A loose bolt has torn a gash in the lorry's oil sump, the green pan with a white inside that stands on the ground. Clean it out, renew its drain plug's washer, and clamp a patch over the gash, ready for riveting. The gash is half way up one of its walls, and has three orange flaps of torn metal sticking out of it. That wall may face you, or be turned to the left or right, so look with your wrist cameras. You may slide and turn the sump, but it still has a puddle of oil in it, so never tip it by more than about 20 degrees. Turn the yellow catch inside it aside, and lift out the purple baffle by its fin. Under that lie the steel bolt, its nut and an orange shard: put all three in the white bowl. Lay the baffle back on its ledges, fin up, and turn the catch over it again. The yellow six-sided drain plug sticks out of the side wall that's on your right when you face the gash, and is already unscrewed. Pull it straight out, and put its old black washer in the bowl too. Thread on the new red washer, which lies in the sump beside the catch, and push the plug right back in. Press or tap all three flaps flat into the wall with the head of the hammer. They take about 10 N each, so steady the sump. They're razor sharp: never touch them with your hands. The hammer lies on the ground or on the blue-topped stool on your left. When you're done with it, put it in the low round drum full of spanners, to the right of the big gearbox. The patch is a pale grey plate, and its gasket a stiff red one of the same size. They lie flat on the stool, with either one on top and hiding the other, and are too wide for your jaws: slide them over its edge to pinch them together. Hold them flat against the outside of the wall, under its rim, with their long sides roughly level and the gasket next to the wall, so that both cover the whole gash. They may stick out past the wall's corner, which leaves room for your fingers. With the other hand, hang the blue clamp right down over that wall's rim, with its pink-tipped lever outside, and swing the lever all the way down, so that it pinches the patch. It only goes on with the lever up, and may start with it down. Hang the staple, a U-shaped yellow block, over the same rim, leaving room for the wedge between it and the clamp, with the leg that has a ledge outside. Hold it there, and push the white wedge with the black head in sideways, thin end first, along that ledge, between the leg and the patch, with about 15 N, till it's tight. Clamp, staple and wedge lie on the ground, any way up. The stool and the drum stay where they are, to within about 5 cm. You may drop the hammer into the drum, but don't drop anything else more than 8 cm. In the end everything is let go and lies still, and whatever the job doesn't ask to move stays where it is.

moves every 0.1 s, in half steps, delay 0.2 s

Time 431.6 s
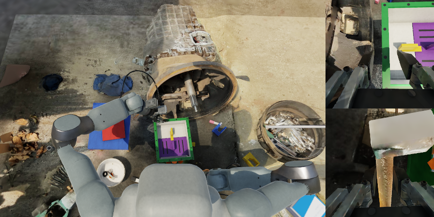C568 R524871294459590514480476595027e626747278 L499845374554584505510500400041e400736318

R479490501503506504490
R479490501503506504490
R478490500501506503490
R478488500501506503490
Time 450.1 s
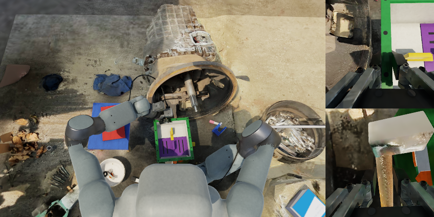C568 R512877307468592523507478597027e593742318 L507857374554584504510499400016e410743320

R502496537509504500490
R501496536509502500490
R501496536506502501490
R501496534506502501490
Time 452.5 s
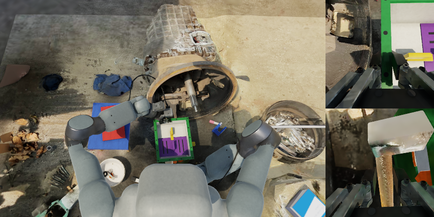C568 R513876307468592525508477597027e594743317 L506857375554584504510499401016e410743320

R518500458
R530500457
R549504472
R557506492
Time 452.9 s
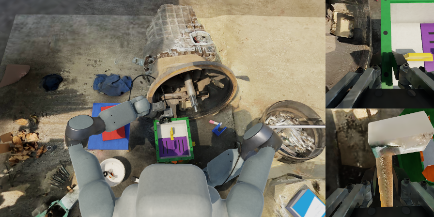C568 R516875301468591527509474596027e596744315 L506857375554584504510499401016e410743320

R538504527
R515502543
R502500547e507490499
R500498547e508492497
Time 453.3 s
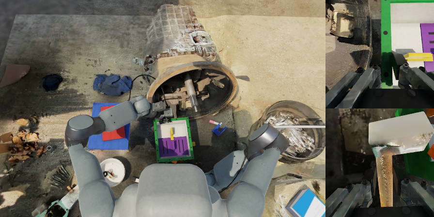C568 R522876301468591525509476597026e600741314 L506857375554584504510499401016e410743320

R502498532
R503498530
R505498527
R503498530
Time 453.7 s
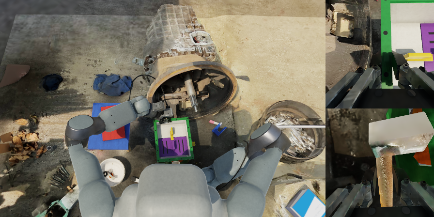C568 R521876307468591525509476597026e601740314 L506857375554584504510499401016e410743320

R501498525
R500498527
R500498533
R501496538
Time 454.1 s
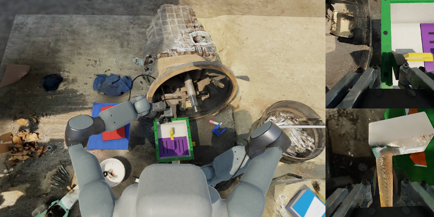C568 R521875307468592524509477597026e601739315 L506857375554584504510499401016e410743320

R502496543507502499490
R501496540507502499490
R501496540507502499490
R502496541509502500490
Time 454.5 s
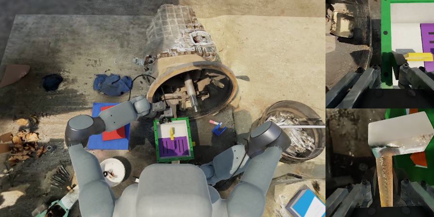C568 R521876308468592523508479597026e600738315 L506857375554584504510499401016e410743320

R501496540509502500490
R501496540509502500490
R501496540509502500490
R501496540509502500490
R501496540509502500490
R504496511509502500490
R507496481509504500490
R509498478
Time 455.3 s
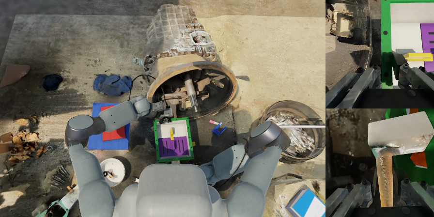C568 R521876308469592524508477597026e600739315 L506857375554584504510499401016e410743320

R519506460
R532508456
R549510472e535498473
R556510498e541484475
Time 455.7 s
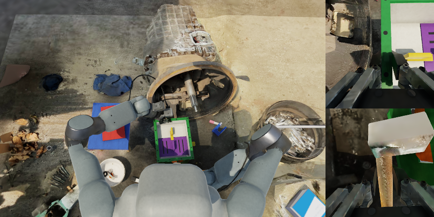C568 R525875301468591527509474596026e604740312 L506857375554584504510499401016e410743320

R542510527
R520508541
R503502546
R500500547
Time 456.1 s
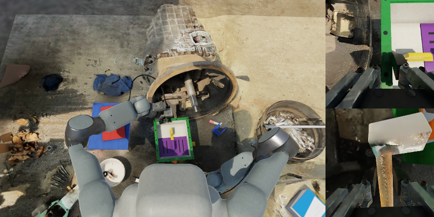C568 R530877303469591526509476597026e607739310 L506857375554584504510499401016e410743320

R501502545
R502502543
R501500549e506494496
R503498555e509494495
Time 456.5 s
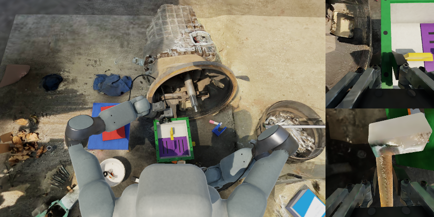C568 R529877307468592524508477597026e606737311 L506857375554584504510499401016e410743320

R504498546506502501490
R503496544507502499490
R504494542507504499490
R504494542509504500490
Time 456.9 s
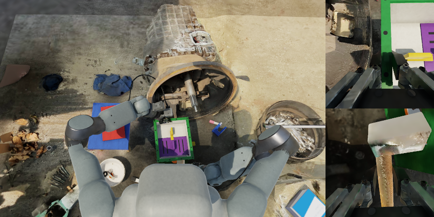C568 R529878309468592523508479597026e607737310 L506857375553584505510499401016e410743320

R507494512509502500490
R510494483509502500490
R511496468
R505498447e520520472
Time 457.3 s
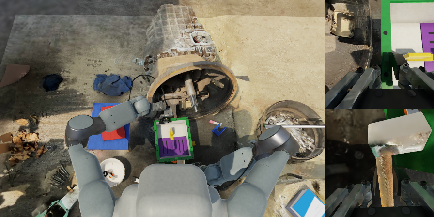C568 R530876308468591527508474596026e608738309 L506857375553584505510499401016e410743320

R502498441e518522471
R499498446
R498498463
R495498473
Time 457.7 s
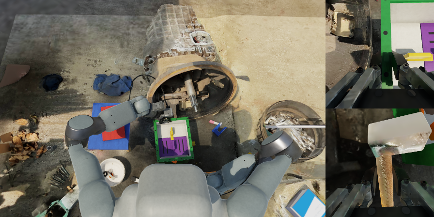C568 R529876299468591527508475596026e610741305 L506857375553584505510499401016e410743320

R495498478
R492498480
R491498487
R492498489
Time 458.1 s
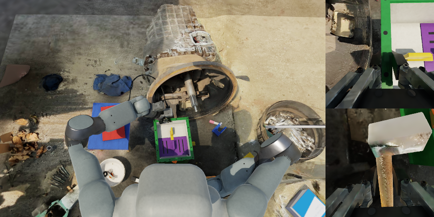C568 R528875294468591527508475596026e610743304 L506857375553584505510499401016e410743320

R493498488
R493498488
R494500490e487506509
R496500494e489502510
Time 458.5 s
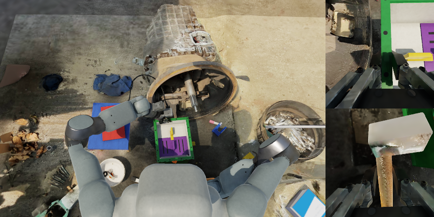C568 R526875292468591527508475596026e609745304 L506857375553584505510499401016e410743320

hold
hold
hold
hold
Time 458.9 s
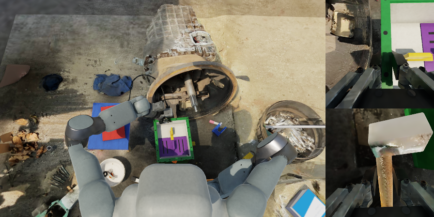C568 R525875291468591527509475596026e607745306 L506857375553584505510499401016e410743320

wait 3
R495512529
R487524556
R488522563
R493510556
R496506545
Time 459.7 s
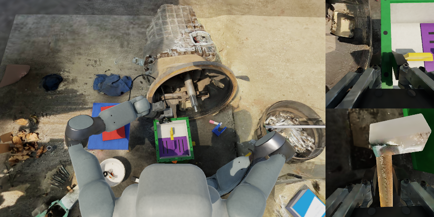C568 R523878298468591526508475597026e605745308 L506857375553584505510499401016e410743320

R494502544
R495498547
R495494542
R496492540
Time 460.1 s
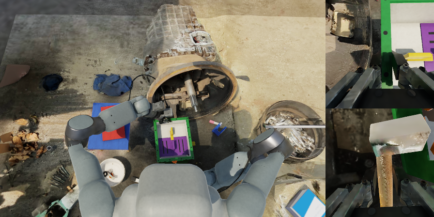C568 R523879304469592525508476597026e604743310 L506857375553584505510499401016e410743320

R495492542
R493492541
R493492537
R493490541
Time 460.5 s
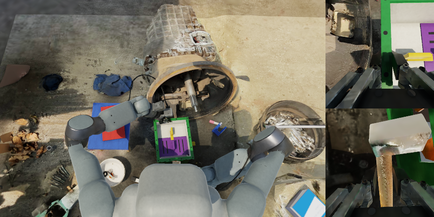C568 R523878307469592524508477597026e604742311 L506857375553584505510499401016e410743320

R493490543506502501490
R492488549508502502490
R492486554508502502490
R491486556508504502490
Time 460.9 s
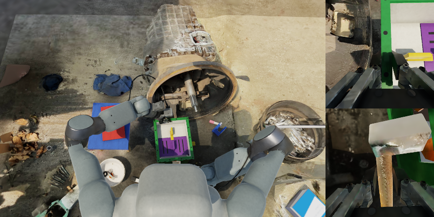C568 R523878307469593522507479598026e604741311 L506857375553584505510499401016e410743320

R491486556510504503490
R491486556512502503490
R491486556512502503490
R489486555512502503490
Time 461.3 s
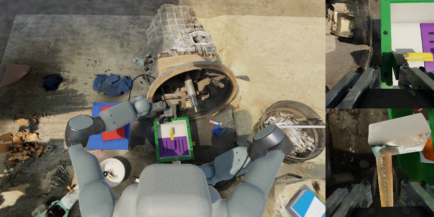C568 R523878307470593521507480598026e603740312 L506857375553584505510499401016e410743320

R489488555512502503490
R490488553512504503490
R490486553512504503490
R489486555512502503490
R492490530512502503490
R494492504512504503490
R494490486508504502490
R496488467
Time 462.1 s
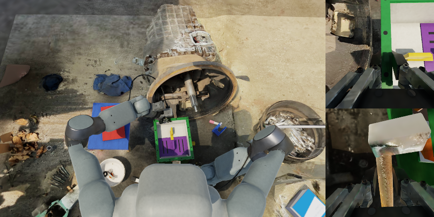C568 R523878307469592525508476597026e604741311 L506857375553584505510499401016e410743320

R495490478
R497494496
R497496525
R495498538
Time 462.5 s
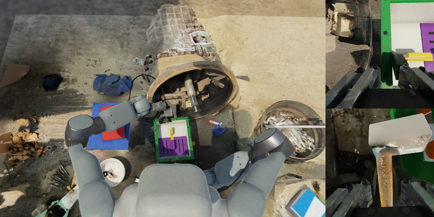C568 R523876303469592526509476597026e605742310 L506857375553584505510499401016e410743320

R494498546
R493496548
R491496551
R492494563505500503490
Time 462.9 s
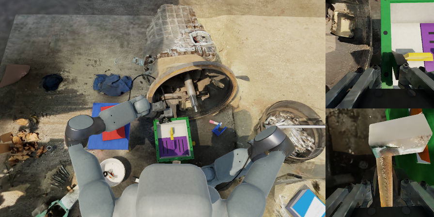C568 R522876307470592524508478597026e604741311 L506857375553584505510499401016e410743320

R493492556508502502490
R494492555513502502490
R495490553513502502490
R495490553512504503490
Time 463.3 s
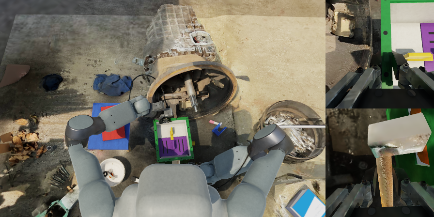C568 R522877308469593521507480598026e604740312 L506857375553584505510499401016e410743320

R498490523510504503490
R501490494510504503490
R501490479508502502490
R506496456
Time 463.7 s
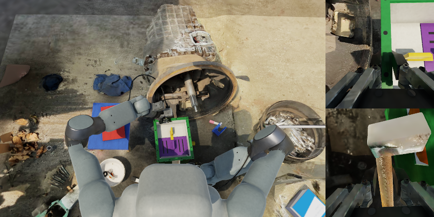C568 R522875308469591527509475596026e604741311 L506857375553584505510499401016e410743320

R507500444
R507500448
R506500461
R506500469
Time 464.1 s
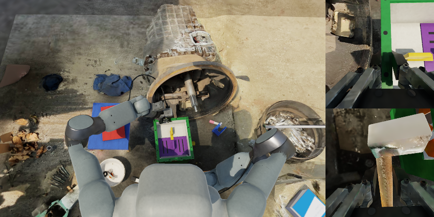C568 R524875300469591527509474596026e606743308 L506857375553584505510499401016e410743320

R507502472
R508502475
R507502477
R508500479
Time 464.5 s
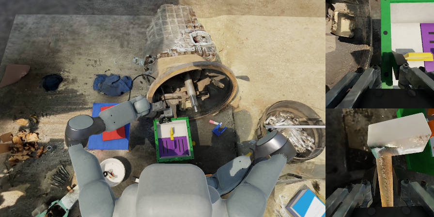C568 R524875295468591527509474596026e607744307 L506857375553584505510499401016e410743320

R507500481
R507502481e496502505
R505502485e492500507
R501500489
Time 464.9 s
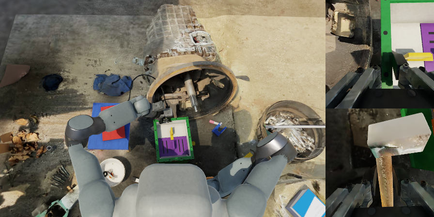C568 R525875293469591527509474596026e607745306 L506857375553584505510499401016e410743320

R500500496
hold
hold
hold
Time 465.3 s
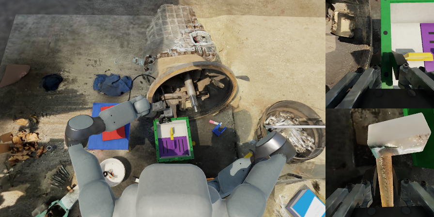C568 R526875292469591527509475596026e607744307 L506857375553584505510499401016e410743320

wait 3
R504490500 L502500496500500500530
R510478503 L502500496500500500530
R513472506 L498500499500500500525
R513472506 L494500508502498501508
R513472506 L494500508
R514472507 L495500506
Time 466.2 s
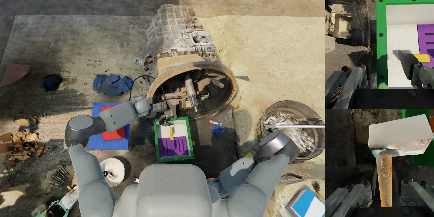C568 R528870292469591526509475596026e610739306 L507857374554584504510499400045e410743320

R514472509
R514472509
R512472508
R514472507e507468503
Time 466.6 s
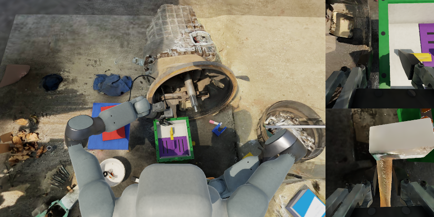C568 R531865293469591526509475597026e613734306 L507857374553584505510499401045e410743320

R514472507e507466503
R514472509
R512472508
R512472508
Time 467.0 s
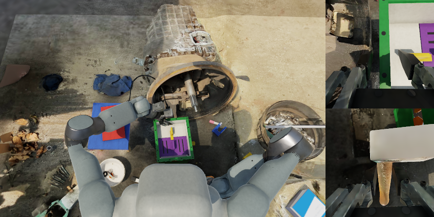C568 R534860293469591526509475597026e615728306 L507857374553584505510499401045e410743320

R512472508500498500490
R512472508
R536446522495494496490 L481470498
R560422531488488492490 L462438495500502500500
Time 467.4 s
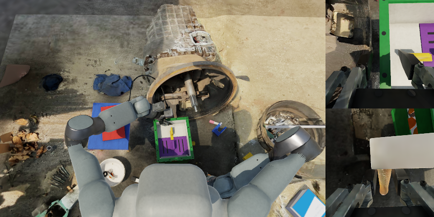C568 R536855294469591525508476597026e618718303 L507857374553584505510499401045e408742320

R550436539493490492490 L476446499502506496500
R527466535496492494490 L501472498503508495500
R518480518494492495490 L505492489500510496500
R521482517494492495490 L500492496500508496500
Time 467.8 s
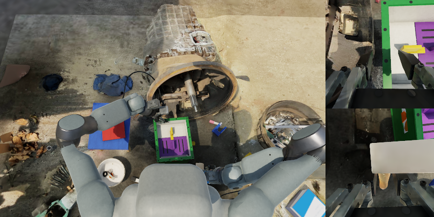C568 R546844298472595515499484599026e621701300 L502848374555583504507500400045e403738319

R523482522495494496490 L497490501502508496500
R524484525495494496490 L496490500502508496500
R521488521497494496490 L497492501
R521490521495494496490 L498496499501506498500
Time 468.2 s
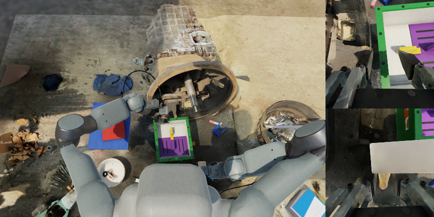C568 R550840300474596508493490599026e619692300 L502846373558582501501501400045e403737319

R524490520492492494490 L502496496502510496500
R527488526493492492490 L503496499502510496500e501510498
R526488530495492493490 L504496500503510495500e504510497
R525488526495490493490 L508496497501510494500
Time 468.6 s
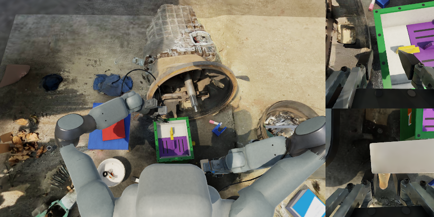C568 R554838302478598499486497599026e616685302 L502845374560580499495502400045e403737319

R519492520495494496490 L502500496499506497500
R521492521496496494490 L504500497501506498500
R524490520495494493490 L504496495502508496500
R525488526495494493490e490482502 L504496495500510496500
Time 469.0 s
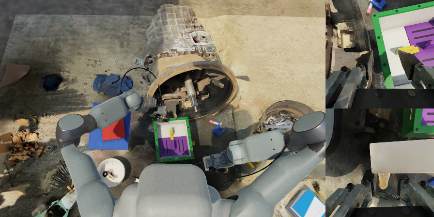C568 R557836304481598494481502598026e613681303 L502844373562579497490503401045e403738319

R526488528495494493490e491484500 L504496497500510496500
R526488528495492493490 L503498499502508496500
R524488529495492493490 L504498497502508496500
R524488529495496493490 L503496493502508496500
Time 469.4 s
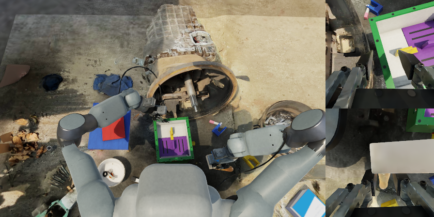C568 R562834307486598487475509597026e610678304 L503843373564577493484505401045e404738319

R524488529497498492490 L502496492502506496500
R524488529497498492490 L503496490500506496500
R525488527497498492490 L503498490500508496500
R524488529497498492490 L502498492502508496500
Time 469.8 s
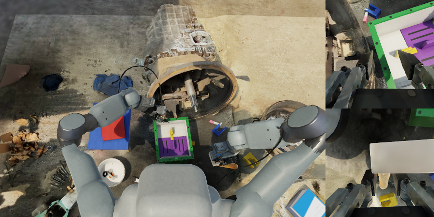C568 R567832310492598482473515595026e606675306 L503842372566575491479506402045e404738319

R525488527495498491490 L503498490501508498500
R524488529495498491490 L503496488499506497500
R521490526499500493490e497496501 L503496493500506496500
R520490527500502491490e501496498 L501494489500506496500
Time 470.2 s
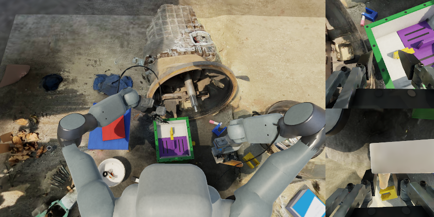C568 R571830313498597478472521594026e603673307 L504841371567573488475508404045e404738319

R523488526500504491490 L501494485499506497500
R524488529500504491490 L501492479499506497500
R526488530501504489490 L503490479502506496500e487508489
R526488530501504489490 L501490480502506496500e487508489
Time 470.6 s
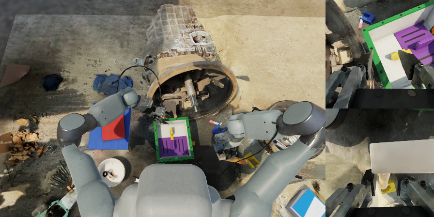C568 R575828317502597476474523594026e602673308 L504840368568572486471508405045e403738319

R524488529501504489490 L504490478498506495500
R526488530501504489490 L504492478500506496500
R525488527501504489490 L502492481500506496500
R522488528503506490490 L502490477500506496500
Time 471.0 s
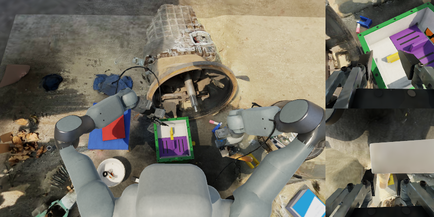C568 R579826321508597475477526594026e599671309 L504837365570570484468510406045e401738317

R522488528503508488490 L502490472500504496500
R524486529503510488490 L504488469502506496500
R525486532503508488490 L505488467502506496500
R525486532504508487490 L505486467502506496500
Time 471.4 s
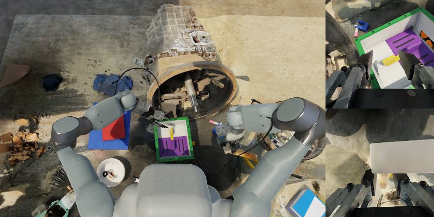C568 R583824325514596476484527595026e596670311 L504835360571568482465512407045e398738315

R523488531504508487490 L503488470502506496500
R525488527505510489490e500498500 L509488473503508495500
R526488528505510489490e501498498 L509490476504508495500e492508489
R527488526506510487490 L510490478504508495500e492508489
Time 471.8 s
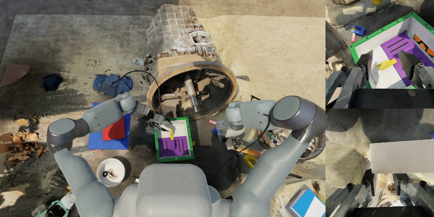C568 R587822329520595477490525596026e595670311 L504833355572567480461515409045e396737314

R526488528506510487490 L514490476504508495500
R526488528506510487490 L512492475504508495500
R525490527505508489490 L511492477504508495500
R526492524506506492490e476490508 L509494482504506497500
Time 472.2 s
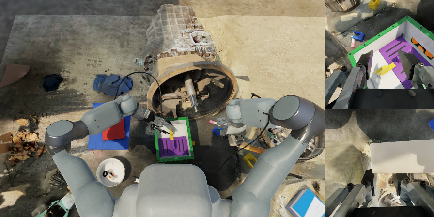C568 R592820333526594479498523597026e593669312 L506831351573565479457520412045e394738312

R531492519506506492490e474488508 L510494485504506497500
R539488521505506489490 L509496486504506497500
R538490523505506489490 L511496487504506497500
R535490524505506489490 L511496487504506497500
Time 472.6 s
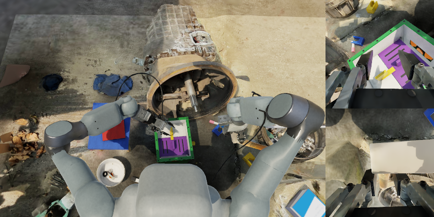C568 R596819336530593480502520598026e590668313 L508830349573565478454524414045e394738312

R534490521505506489490 L511496486504506497500
R536490522507506490490e477492507 L511496486504506497500
R533492520506506492490e474492508 L509496486504506497500
R535490519504504491490 L509496486504506497500
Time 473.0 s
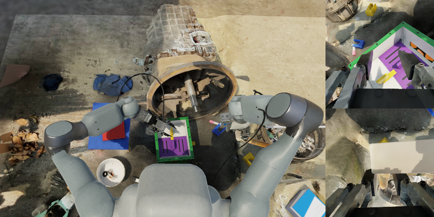C568 R600819338533593482506517598026e589668314 L510829347573564478452527417045e394738312

R538492518506502492490 L511496487504506497500
R539494516505500494490 L510496489504506497500
R540494513503502493490 L510496489504506497500
R540492515505502494490 L512496488504506497500
